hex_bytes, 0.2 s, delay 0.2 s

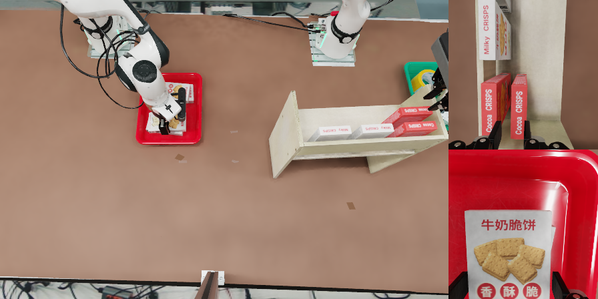R -224 1004 457, 1 100 0, 4 0 -100, 89. L 513 582 321, -1 100 -3, -6 3 100, 29. Camera 1045, 0 95 32, 100 -1 0

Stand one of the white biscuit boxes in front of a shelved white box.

8018038058008008000027FF8007FB800800800AD4
